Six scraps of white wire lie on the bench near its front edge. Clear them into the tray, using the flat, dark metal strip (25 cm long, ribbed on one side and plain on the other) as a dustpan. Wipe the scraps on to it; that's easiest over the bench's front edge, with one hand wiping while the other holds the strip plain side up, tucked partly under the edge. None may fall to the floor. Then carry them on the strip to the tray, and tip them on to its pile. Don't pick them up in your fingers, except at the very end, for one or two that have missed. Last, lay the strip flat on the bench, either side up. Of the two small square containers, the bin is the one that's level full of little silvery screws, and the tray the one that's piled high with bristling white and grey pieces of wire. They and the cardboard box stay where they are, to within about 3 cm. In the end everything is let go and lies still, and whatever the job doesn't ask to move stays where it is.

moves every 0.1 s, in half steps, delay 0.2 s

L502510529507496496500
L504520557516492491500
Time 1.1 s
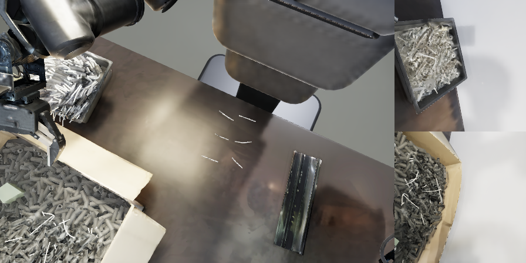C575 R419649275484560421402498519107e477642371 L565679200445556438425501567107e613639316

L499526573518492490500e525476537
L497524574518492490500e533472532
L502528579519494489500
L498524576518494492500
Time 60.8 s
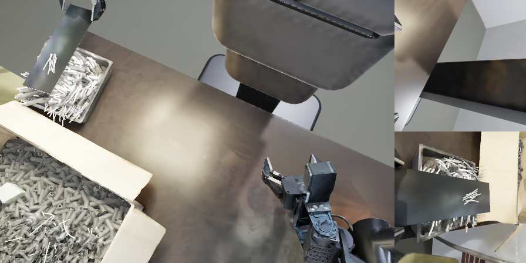C575 R424683378470564429408500539076e467573418 L551684287495555584600500506095e628615249

R487498501500504500490
R487498501500506500490
R488500500
R494500497
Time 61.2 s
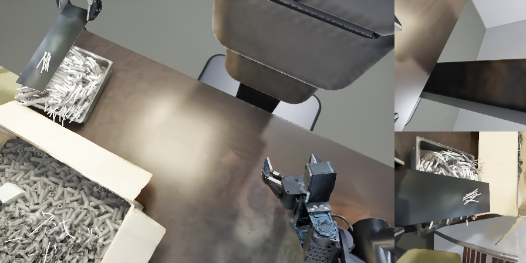C575 R421683379468564431409500542076e467573418 L551684287495555584600500506095e628615249

R496500497
hold
R498498496
hold
R498500496
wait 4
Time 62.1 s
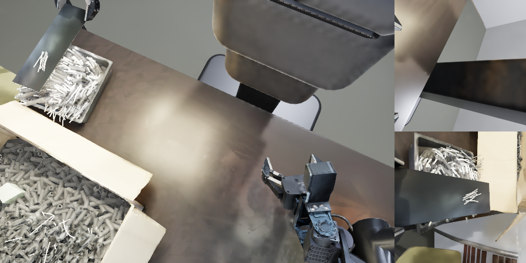C575 R420683379467564431410500543076e467573418 L551684287495555584600500506095e628615249

R498500501504502511490
R498500501510502522490
R501498502509502525490
R500498500509500525490
R500498500509502520490
R497498499507502517490
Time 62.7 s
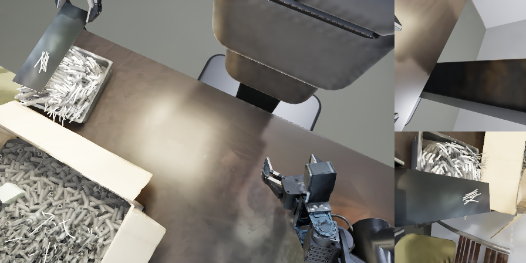C575 R420683379458563435411484542076e470573419 L551684287495555584600500506095e628615249

R500496500506502515490
R500496500505502513490
R500496500503502510490
R498496501503502510490
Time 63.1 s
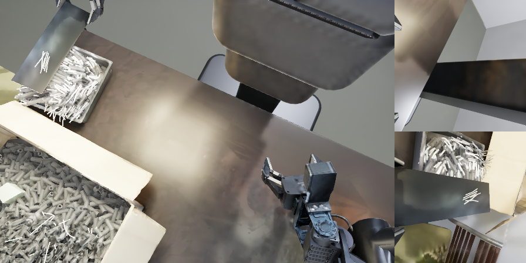C575 R420683379450561439414471541076e474574419 L551684287495555584600500506095e628615249

R500496500503500510490
R500496500506500511490
R500494500507502512490e529502502
R502492499505502513490e533504502
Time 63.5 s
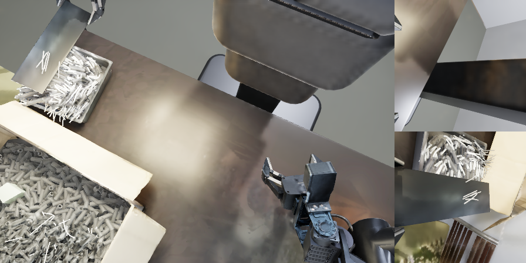C575 R420682379446559440416464540076e477574420 L551684287495555584600500506095e628615249

R498492501505504518490
R499492498508502518490
R499494498503502510490
R500496500
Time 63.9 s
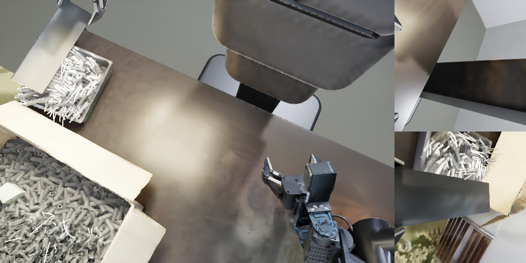C575 R420681379439556444421452538076e482575420 L551684287495555584600500506095e628615249

hold
hold
hold
R511482494498498496490
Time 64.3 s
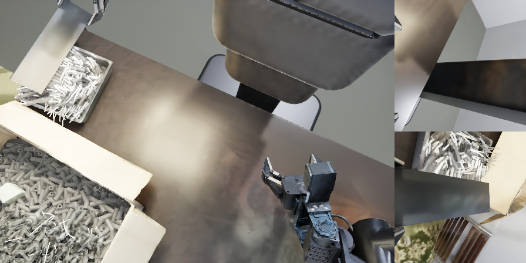C575 R420681379438555444422450538076e484574420 L551684287495555584600500506095e628615249

R523468487499496494490
R544480476498490488490
R561498469497488481490
R564506463495486478490
R565506460495486478490
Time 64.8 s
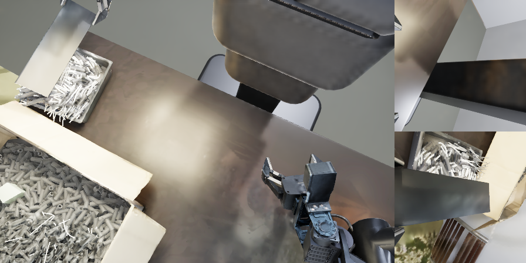C575 R426677375444558441418456535076e483570420 L551684287495555584600500506095e628615249

R566508462494486481490e500494500
R566510462494486481490e503498501
R539506476496494489490
R538506474496492489490
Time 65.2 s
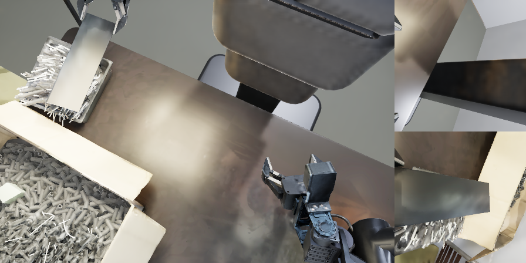C575 R439679367459562433409470528076e482568420 L551684287495555584600500506095e628615249

R554510466495488482490
R564512458493486479490
R540506473498492488490
R538514474499492489490
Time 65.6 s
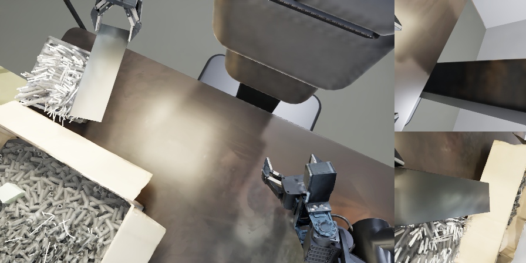C575 R449681361471564429404481522076e480568420 L551684287495555584600500506095e628615249

R551526468495490487490
R560532460493488483490e504538500
R537520475496494489490e507524501
R525528479497498495490
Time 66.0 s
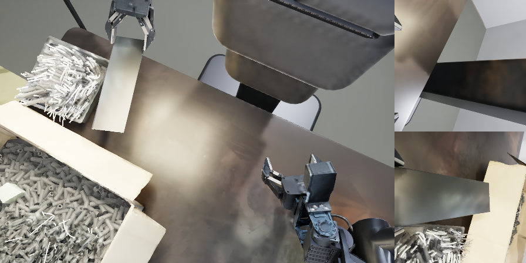C575 R458685355482564426402491516076e479571420 L551684287495555584600500506095e628615249

R534548479499496494490
R542558472498494492490
R523534480497498495490
R518534483
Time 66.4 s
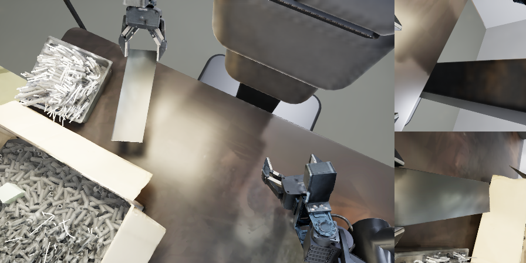C575 R465692351488564424401496513076e480579419 L551684287495555584600500506095e628615249

R520544487499498498490
R521546484
R515538485499498498490
R512528489
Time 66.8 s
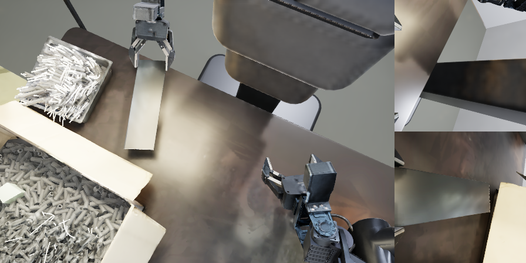C575 R469700348490564424401498511076e481588418 L551684287495555584600500506095e628615249

R508524493
R505522497
R505518497
R504514495
